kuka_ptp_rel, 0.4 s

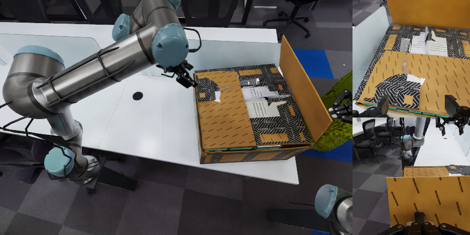R joints 74 -113 112 -55 -45 47, 284 -366 369, -18 79 -58, 98 22 0, 0. L joints 25 -66 52 64 -267 3, 385 84 395, 23 -60 -77, -93 -36 0, 87. Camera -62 20 879, 46 18 -87, 19 -98 -10

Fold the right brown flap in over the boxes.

R: PTP_REL {A1 4.13, A2 -0.90, A3 2.29, A4 -7.38, A5 -0.04, A6 6.64}
R: GRIP(0.3)
L: GRIP(87.6)
